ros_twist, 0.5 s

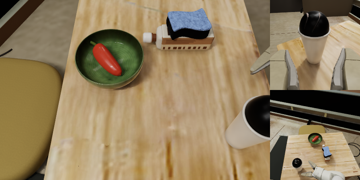R 362 56 140, 49 81 -33, 86 -52 1, 103. Camera 661 308 559, 2 -47 -88, -100 -6 0

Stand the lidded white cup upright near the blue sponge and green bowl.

twist: {linear: {x: 0.056, y: 0.088, z: -0.080}, angular: {x: 0.01, y: 0.00, z: -0.02}}
gripper: {position: 0.103}
